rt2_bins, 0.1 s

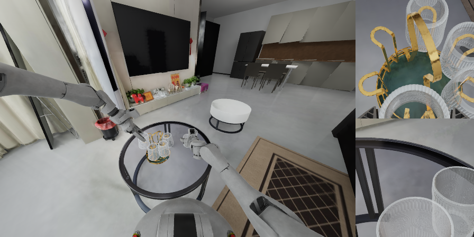R 677 -58 96, 82 7 -56, 9 -100 1, 113. L 576 270 211, 18 -42 -89, -91 -42 1, 71. Base. Camera 44 25 696, 84 0 -54, 0 -100 -1

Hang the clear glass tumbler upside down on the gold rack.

0 131 128 124 128 128 128 18 128 127 120 128 128 128 136 128 128 128
